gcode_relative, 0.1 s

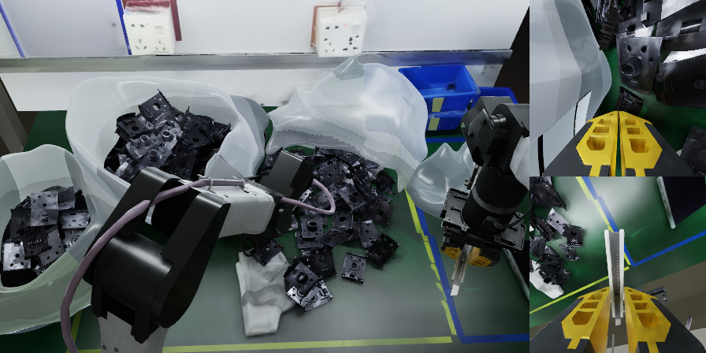R 242 -242 160, 0 -1 -100, -46 -89 1, 15. L 418 81 30, 60 29 -75, -50 -59 -63, 0. Camera -132 55 776, 65 -2 -76, -4 -100 0

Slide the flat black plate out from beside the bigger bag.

T1 G91 G1 X0.0 Y0.0 Z0.0 A0.0 B0.0 C0.0 S0.0
T2 G91 G1 X2.3 Y2.9 Z-2.1
